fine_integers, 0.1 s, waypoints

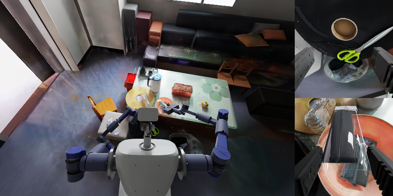R 659 -228 193, 64 42 -64, 55 -83 1, 42. L 500 87 143, 0 -31 -95, 85 -50 16, 56. Camera -116 18 1504, 56 -2 -83, 0 -100 3
65884,-22762,19303,-25349,-7662,-11920,4241,49970,8732,14316,24918,13957,-2268,5578

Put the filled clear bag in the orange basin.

68340,-24554,11609,-25377,-7669,-11810,3120,49969,8725,14314,24967,13993,-2090,5599
